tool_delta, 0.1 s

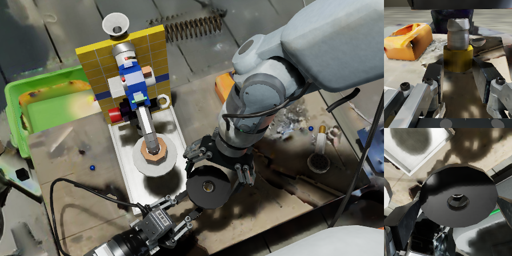R 32 805 218, -25 92 -30, 92 13 -36, 84. L 19 863 212, 77 18 61, 61 4 -79, 30. Camera 984, 0 92 38, 100 0 0

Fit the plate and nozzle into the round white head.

R500500500500500500459 L500502500500500500470
